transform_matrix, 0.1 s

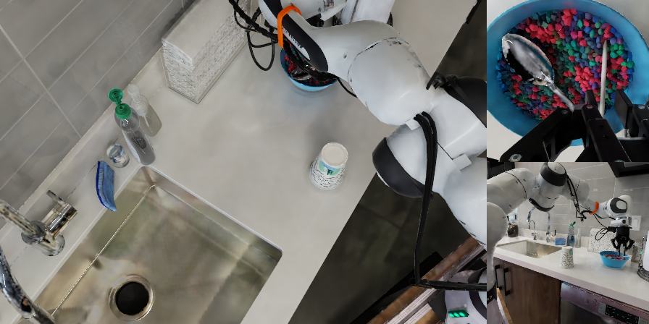R 704 -95 78, -17 -15 -97, 68 -73 -1, 26. Camera 219 508 1062, 31 -23 -92, -60 -80 0
matrix: 0.708 0.684 -0.174 0.704 0.668 -0.729 -0.151 -0.095 -0.230 -0.009 -0.973 0.078; gripper: 0.026

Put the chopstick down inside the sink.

matrix: 0.702 0.696 -0.149 0.706 0.680 -0.718 -0.148 -0.093 -0.210 0.003 -0.978 0.062
